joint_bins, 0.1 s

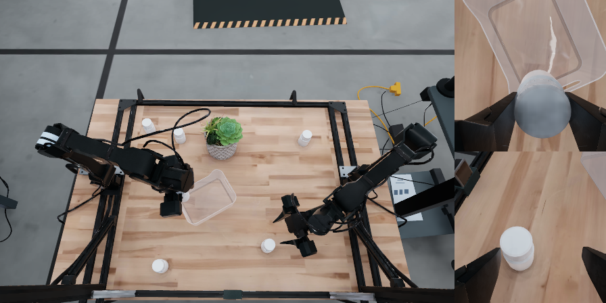R joints 39 80 43 -10 15 18, -194 -152 119, -20 71 -68, 96 27 -1, 63. L joints -14 85 71 -63 -3 -21, -76 173 165, 3 -27 -96, -100 -9 0, 37. Camera -339 25 1046, 42 -1 -91, 1 -100 1

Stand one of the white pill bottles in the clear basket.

129 130 130 126 128 128 198 128 130 129 127 128 128 82
